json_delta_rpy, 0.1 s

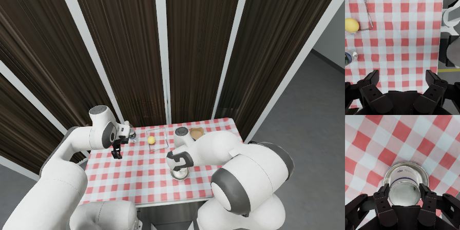R 317 -102 111, -3 -2 -100, -84 -53 4, 56. L 321 245 300, -3 -1 -100, -100 1 3, 85. Camera -113 -42 1066, 66 -2 -75, -6 -100 -3

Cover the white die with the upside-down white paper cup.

{"right": {"position": {"x": -2.0, "y": 2.0, "z": -0.3}, "rotation": {"roll": -0.1, "pitch": 0.0, "yaw": -0.2}}}
